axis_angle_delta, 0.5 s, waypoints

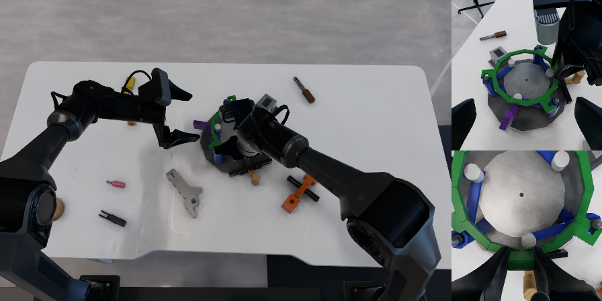R 336 -27 93, 25 6 -97, 24 -97 0, 24. L 376 101 174, 18 -80 -57, -98 -21 0, 99. Camera 2 1 852, 40 2 -92, 2 -100 -1

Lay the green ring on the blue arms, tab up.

right position: 0.0 -0.7 0.0; rotation: 0.01 0.02 1.00 6.5; gripper: 0.0
left position: 0.0 0.0 0.0; rotation: -0.42 -0.26 -0.87 0.1; gripper: 9.9
